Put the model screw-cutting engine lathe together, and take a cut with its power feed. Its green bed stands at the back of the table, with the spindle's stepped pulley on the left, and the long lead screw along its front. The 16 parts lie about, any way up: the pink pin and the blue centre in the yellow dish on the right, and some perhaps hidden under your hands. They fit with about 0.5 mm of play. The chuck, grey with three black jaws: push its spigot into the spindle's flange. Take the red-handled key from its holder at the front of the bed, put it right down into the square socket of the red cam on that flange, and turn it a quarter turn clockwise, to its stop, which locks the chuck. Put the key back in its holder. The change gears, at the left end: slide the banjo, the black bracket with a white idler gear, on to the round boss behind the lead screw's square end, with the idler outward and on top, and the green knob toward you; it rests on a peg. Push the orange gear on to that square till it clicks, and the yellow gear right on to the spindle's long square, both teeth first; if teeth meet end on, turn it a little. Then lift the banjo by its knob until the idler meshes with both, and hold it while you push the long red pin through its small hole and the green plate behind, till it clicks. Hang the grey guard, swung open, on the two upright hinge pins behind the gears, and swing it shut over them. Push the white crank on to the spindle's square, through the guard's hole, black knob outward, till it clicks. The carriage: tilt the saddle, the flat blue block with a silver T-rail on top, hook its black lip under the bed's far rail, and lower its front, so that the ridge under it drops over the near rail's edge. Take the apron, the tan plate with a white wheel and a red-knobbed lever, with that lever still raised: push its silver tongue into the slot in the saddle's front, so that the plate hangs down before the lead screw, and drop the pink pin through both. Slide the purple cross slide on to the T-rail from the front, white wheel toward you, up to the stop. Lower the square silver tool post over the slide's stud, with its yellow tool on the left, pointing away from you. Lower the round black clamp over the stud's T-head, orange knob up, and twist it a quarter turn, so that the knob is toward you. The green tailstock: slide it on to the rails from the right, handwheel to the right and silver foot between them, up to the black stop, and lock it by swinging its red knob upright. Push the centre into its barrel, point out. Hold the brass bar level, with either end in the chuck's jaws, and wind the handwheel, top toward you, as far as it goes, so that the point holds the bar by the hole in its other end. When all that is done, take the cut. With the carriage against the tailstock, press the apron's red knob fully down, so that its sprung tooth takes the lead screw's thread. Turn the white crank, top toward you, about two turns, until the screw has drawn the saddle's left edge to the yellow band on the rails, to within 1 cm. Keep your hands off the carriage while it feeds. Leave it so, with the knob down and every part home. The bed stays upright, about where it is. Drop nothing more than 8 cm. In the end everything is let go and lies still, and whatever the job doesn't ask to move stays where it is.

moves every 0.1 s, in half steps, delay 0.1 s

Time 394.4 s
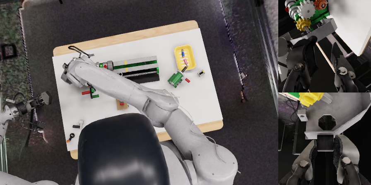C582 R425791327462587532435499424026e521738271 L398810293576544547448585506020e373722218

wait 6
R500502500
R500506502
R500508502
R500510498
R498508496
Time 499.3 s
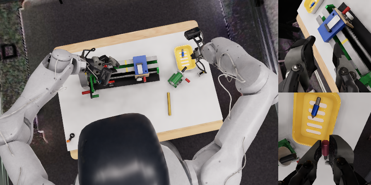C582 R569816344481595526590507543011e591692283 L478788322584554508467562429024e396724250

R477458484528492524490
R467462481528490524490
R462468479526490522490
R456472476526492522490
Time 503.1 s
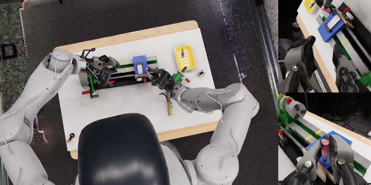C582 R509807325420501560560499580011e589732276 L478788322584554508467562429024e396724250

R494506500
R496508500
R498508500
R498508500
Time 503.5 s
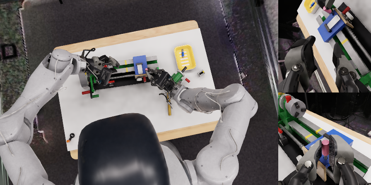C582 R508808325420501560560498580011e588733276 L478788322584554508467562429024e396724250

R498508502
R498510500
R498510500e501514490
R498510500e503516488
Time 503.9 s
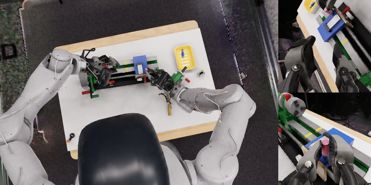C582 R508810325420501560560498580011e587735275 L478788322584554508467562429024e396724250

R502510500
R502510500
R500510500
R498506500
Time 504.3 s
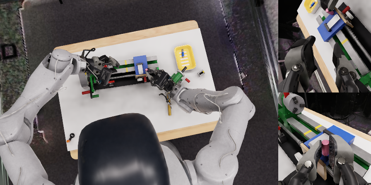C582 R508812325420501560560498580011e587737274 L478788322584554508467562429024e396724250

R498506500
R500500500
hold
hold
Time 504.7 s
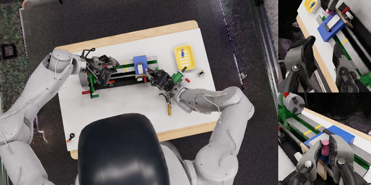C582 R508812325420501560560499580011e587737274 L478788322584554508467562429024e396724250

hold
R498502500
hold
R498504500
R498506500
R498508498
R500500500
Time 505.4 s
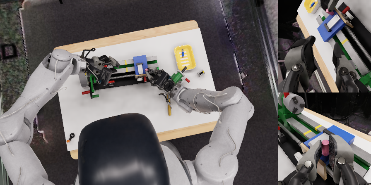C582 R508812325420500560560498580011e587737274 L478788322584554508467562429024e396724250

hold
hold
hold
hold
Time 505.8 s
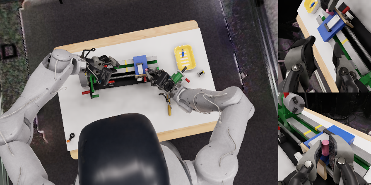C582 R508812325420501560560499580011e587737274 L478788322584554508467562429024e396724250

R500502500502500500514
R500500500502500500508
R500500500500500500505
hold
hold
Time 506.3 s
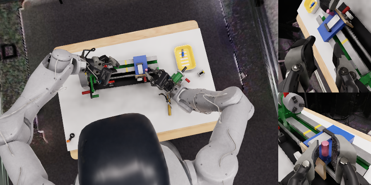C582 R508812325420501560560498580018e587737274 L478788322584554508467562429024e396724250

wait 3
R519500485
R538500471
R544504471492504499500
R540504477486510501500
R531500488478516500500
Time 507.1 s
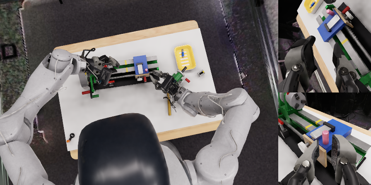C582 R515812321421502562562501579018e592735272 L478788322584554508467562429024e396724250

R527500494470520500500e546474480
R524494498470520502500e546474478
R528492500470522504500
R526494500470522504500
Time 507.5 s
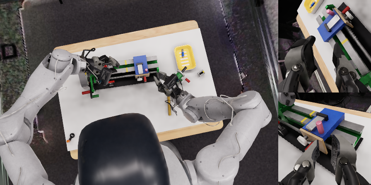C582 R520813319430517570572517568018e600730268 L478788322584554508467562429024e396724250

R524492500472520502500
R522492500472520502500
R524492500470520502500
R522492500470520502500
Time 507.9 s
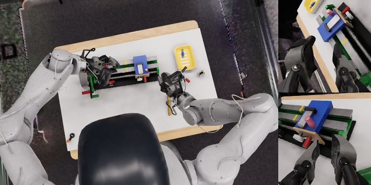C582 R525813318441533574580531551018e606725265 L478788322584554508467562429024e396724250

R524492502472522502500
R522492502472520502500
R522492500472520502500
R522490502472520502500
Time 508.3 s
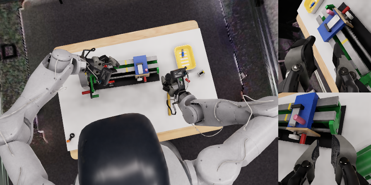C582 R530813317452550572586541529018e611720262 L478788322584554508467562429024e396724250

R520492502472520504500
R522490504472522502500
R522492502472520502500
R520490502472520502500e516488479
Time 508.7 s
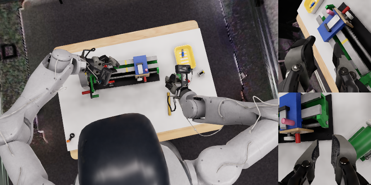C582 R535813316462566565589546506018e614715259 L478788322584554508467562429024e396724250

R524492504472520502500e514490481
R522492500472520502500
R524494500470520500500
R520492504472520502500
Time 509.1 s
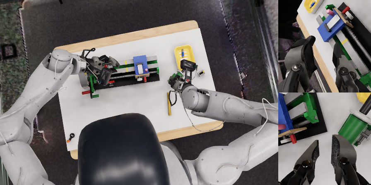C582 R540813314471579553588545482018e616713257 L478788322584554508467562429024e396724250

R520492506474520502500
R524494506472520502500
R524492506472520502500
R525492508474522500500
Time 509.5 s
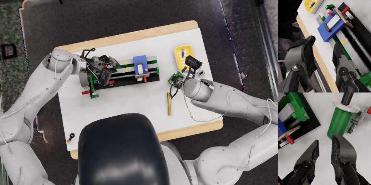C582 R544813313476590537583539460018e617711257 L478788322584554508467562429024e396724250

R524494506472522500500
R522496506472520500500
R519496508474518502500
R509504509486510501500
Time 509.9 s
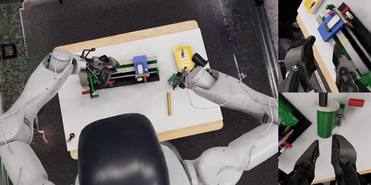C582 R549812312480596520575528440018e616710258 L478788322584554508467562429024e396724250

R501510512
R494514505
R496516504
R496518502
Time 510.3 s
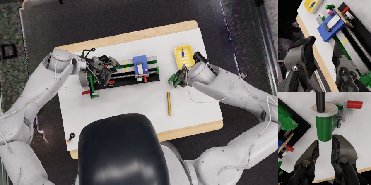C582 R549813313480597517573526437018e615711260 L478788322584554508467562429024e396724250

R498518502
R498512500
R500506500
hold
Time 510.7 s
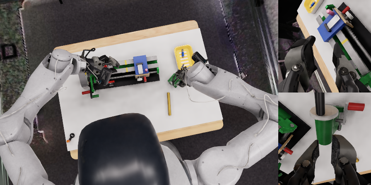C582 R549816314481597517573526437018e614712261 L478788322584554508467562429024e396724250

hold
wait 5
R498506500500500500527
R496512500502500500527
R496516500502500500517
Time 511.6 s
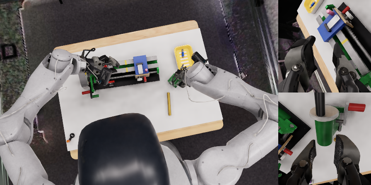C582 R548817314480597517573526437035e613712262 L478788322584554508467562429024e396724250

R496516500
R498510502
R498510502502498498500
R498512502
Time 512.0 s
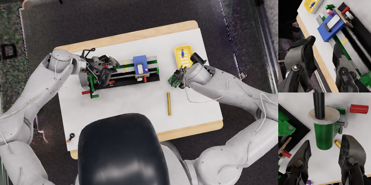C582 R547819314480596518573527437045e612713263 L478788322584554508467562429024e396724250

R496514500
R496514502
R498510502
R498510502
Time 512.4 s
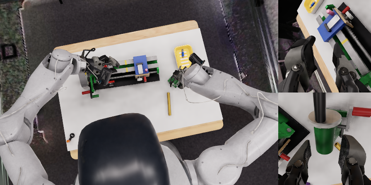C582 R547822314481596518574527438045e611714264 L478788322584554508467562429024e396724250

R498512504
R498514502
R498510500e493496509
R498512502e493496511
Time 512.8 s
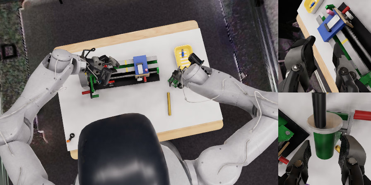C582 R546824315481596518574527438045e610715265 L478788322584554508467562429024e396724250

R498510506
R498506506
R498506502
R498510502
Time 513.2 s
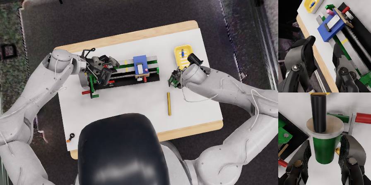C582 R546826316481596519574527438045e609715267 L478788322584554508467562429024e396724250

R500506500
R500502498
hold
hold
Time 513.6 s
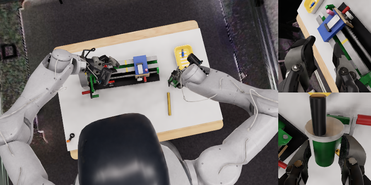C582 R546827316481596519574527438045e608716267 L478788322584554508467562429024e396724250

R500500500502500500460
R500500500502500500460
R502500498500500500466
R502500498500500500466
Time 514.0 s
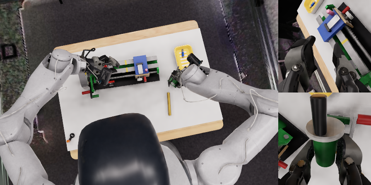C582 R546827316481596519574527438035e608716267 L478788322584554508467562429024e396724250

R502500498500500500466
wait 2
R502486498
R500472498
R498460504
R497456510
R497470510
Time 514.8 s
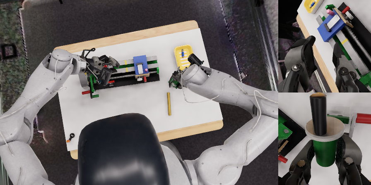C582 R546823314481597518574526438034e610714266 L478788322584554508467562429024e396724250

R497484508
R498492506
R497494508
R497494508
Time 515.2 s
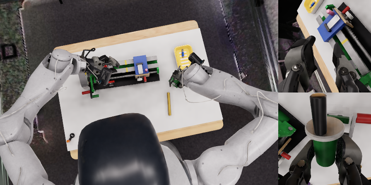C582 R546820314481596518574526438034e611713265 L478788322584554508467562429024e396724250

R497494508
R497494508
R497494508
R498494506
R498496502
hold
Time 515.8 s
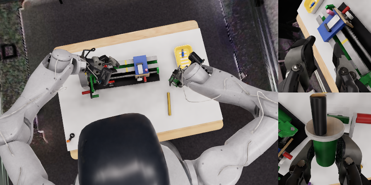C582 R546820315481596519574527438034e611713265 L478788322584554508467562429024e396724250

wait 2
R495476512498514500490
R492450523498528500490
R483446541502532500490
R482458545500532500490
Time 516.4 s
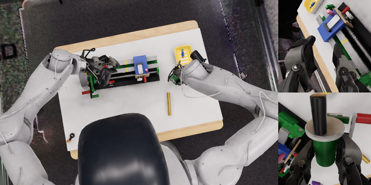C582 R545814318484597520565525428034e611712266 L478788322584554508467562429024e396724250

R478474548500530500490
R478480554500530500490
R476488554500532500490
R475492556500532500490
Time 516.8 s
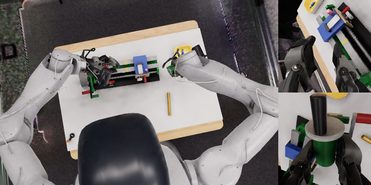C582 R542809328490597522545524414034e606713270 L478788322584554508467562429024e396724250

R476502550498530500490
R480510545498530500490
R486510525500518500490
R489518515500514498490
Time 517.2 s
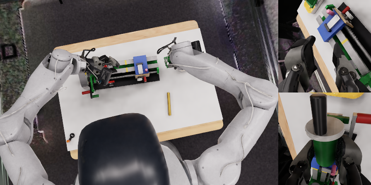C582 R538809338495597523526524406034e599716277 L478788322584554508467562429024e396724250

R491524511498518498490
R489524511498516500490
R491516507500510500490
R490508501
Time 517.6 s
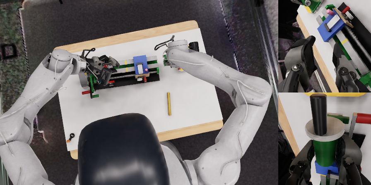C582 R537813340498597523515523404034e594718279 L478788322584554508467562429024e396724250

R486502497
R482502497
R482502497
R482502497
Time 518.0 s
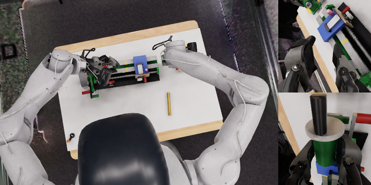C582 R535813340498597523514523404034e593719280 L478788322584554508467562429024e396724250

R486502497
R492502499
hold
hold
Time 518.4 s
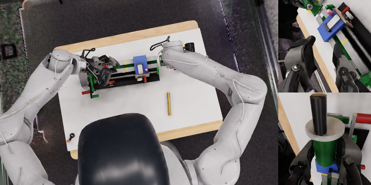C582 R533813340498597523514523404034e592719280 L478788322584554508467562429024e396724250

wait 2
R496500500498500502490
R492500499496500506490
R492498501
R492500501
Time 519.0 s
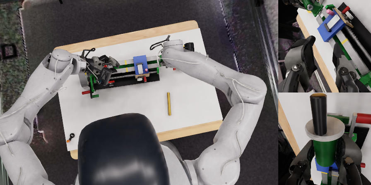C582 R532813340496598522514522403034e591719281 L478788322584554508467562429024e396724250

R490500499
R490500497
R492500497
R490500497
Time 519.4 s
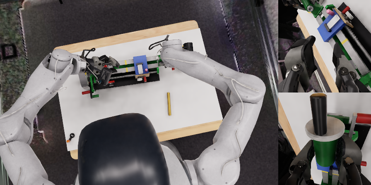C582 R530813340496598521514522403034e590719281 L478788322584554508467562429024e396724250

R486500497
R482500497
R480502496
R500500500500500500490
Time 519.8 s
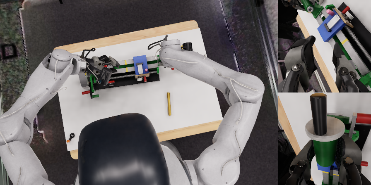C582 R530813340498598522513522403034e590719281 L478788322584554508467562429024e396724250

R500500500
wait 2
R498500496
R498500494498498502490
R493500493
R490500495
